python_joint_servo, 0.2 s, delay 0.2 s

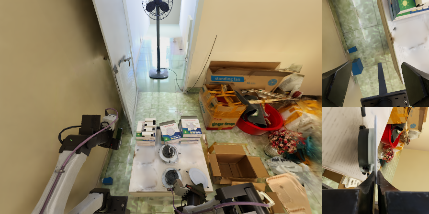R joints 101 103 43 -71 54 62, 95 -176 66, 87 -22 -44, 35 -35 87, 3. L joints 0 59 65 -57 9 12, 249 291 230, 63 -16 -76, -25 -97 0, 86. Camera -77 23 837, 69 3 -72, 4 -100 0
right.servo_j([1.766, 1.802, 0.758, -1.246, 0.950, 1.082])
right.gripper.move(0.003)
left.servo_j([0.002, 1.036, 1.139, -0.991, 0.163, 0.201])
left.gripper.move(0.086)

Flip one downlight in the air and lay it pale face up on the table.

right.servo_j([1.764, 2.005, 0.734, -1.266, 1.000, 1.081])
right.gripper.move(0.000)
left.gripper.move(0.087)
